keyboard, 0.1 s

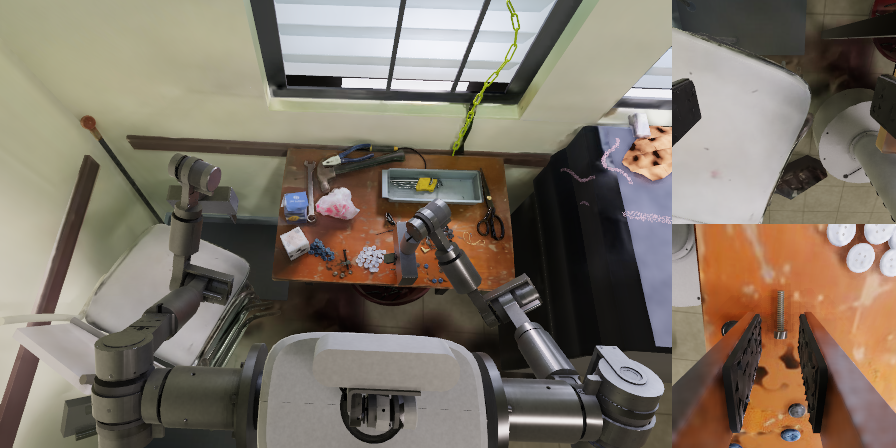R 198 1223 365, 0 100 -1, -4 1 100, 19. L -353 1103 481, 0 100 2, 100 0 -3, 94. Camera 1251, 0 92 39, 100 0 0

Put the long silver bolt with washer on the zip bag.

R> f1 x1
